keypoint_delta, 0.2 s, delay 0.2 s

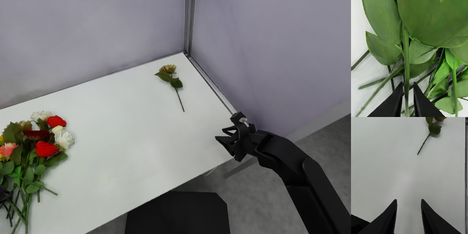R 159 479 205, -54 64 55, 71 0 71, 36. L -546 573 28, -9 99 9, 62 -2 79, 15. Base. Camera 604, 1 87 50, 100 -1 0

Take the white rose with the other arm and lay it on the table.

R500500500503500503496500497 L496497502489500487507499511 B500500500
